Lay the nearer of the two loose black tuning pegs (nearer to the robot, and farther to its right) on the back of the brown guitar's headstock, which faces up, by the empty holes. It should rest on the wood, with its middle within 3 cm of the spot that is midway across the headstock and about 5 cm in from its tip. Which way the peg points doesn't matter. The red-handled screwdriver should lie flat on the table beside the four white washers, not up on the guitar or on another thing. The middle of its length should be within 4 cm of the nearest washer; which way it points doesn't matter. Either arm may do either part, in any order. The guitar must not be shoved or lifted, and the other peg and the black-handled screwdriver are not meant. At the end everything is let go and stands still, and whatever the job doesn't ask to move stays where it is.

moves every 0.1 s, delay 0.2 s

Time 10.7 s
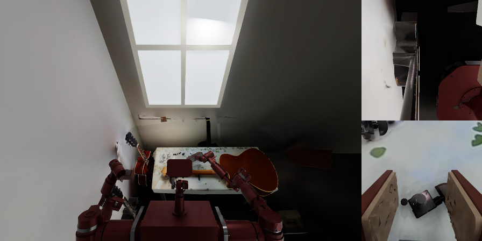C545 R524805424472579555589500546017e592737331 L396769351501600502600499499074e374751311

hold
hold
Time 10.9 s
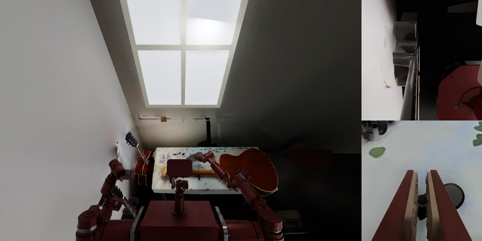C545 R524805424472579555589500546004e592737331 L396769351501600502600499499074e374751311

hold
R500490500
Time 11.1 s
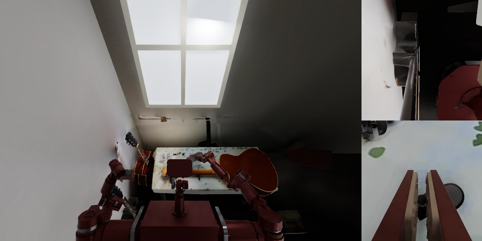C545 R524805424472579555589500546004e592737331 L396769351501600502600499499074e374751311

R500480500
R495472497
R491468494
